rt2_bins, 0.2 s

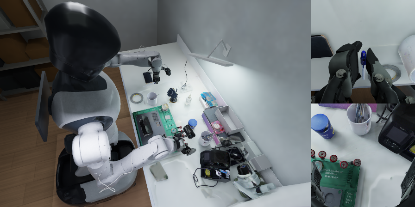R 461 -239 214, 82 12 -56, 14 -99 -1, 121. L 448 371 102, 3 0 -100, -13 -99 -1, 6. Camera 173 -505 1085, 17 55 -82, 96 -28 1

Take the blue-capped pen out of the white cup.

0 128 128 128 128 128 128 0 128 130 109 129 144 128 255
